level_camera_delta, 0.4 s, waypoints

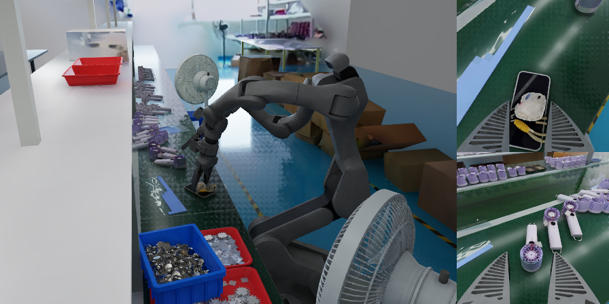R -216 686 1991, -69 70 18, 26 0 97, 83. L -131 778 1699, -23 95 20, 63 -1 77, 71. Base. Camera 816, 0 34 94, 100 0 0

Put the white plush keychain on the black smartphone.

R500500500500500500501 L504460499500500500501 B500500500
